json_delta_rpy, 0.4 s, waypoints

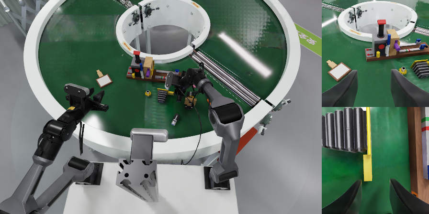R 418 -102 64, 25 30 -92, 97 -15 21, 34. L 253 224 280, 89 -25 -38, -27 -96 1, 40. Camera -145 -39 921, 47 1 -88, 4 -100 1

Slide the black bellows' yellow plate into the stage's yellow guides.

{"right": {"position": {"x": -12.9, "y": 5.6, "z": 19.5}, "rotation": {"roll": 1.0, "pitch": 0.5, "yaw": 1.4}}, "left": {"position": {"x": 0.1, "y": 0.0, "z": -0.2}, "grip": 0.41}}
